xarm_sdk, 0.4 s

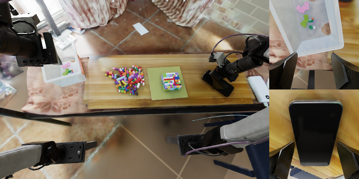R 296 -477 19, 15 15 -98, 67 -74 -1, 87. L 336 310 178, 52 3 -85, 6 -100 0, 70. Camera 55 2 557, 37 -4 -93, -6 -100 3
right.set_servo_cartesian([296.0, -477.4, 19.0, -179.2, -12.1, 42.3])
right.set_gripper_position(849)
left.set_servo_cartesian([336.2, 310.0, 178.1, 179.9, -31.3, 3.3])
left.set_gripper_position(680)

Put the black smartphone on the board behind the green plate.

right.set_servo_cartesian([295.8, -477.7, 18.3, -179.1, -11.6, 42.3])
right.set_gripper_position(815)
left.set_servo_cartesian([336.1, 310.0, 178.4, 179.9, -31.4, 3.3])
left.set_gripper_position(682)
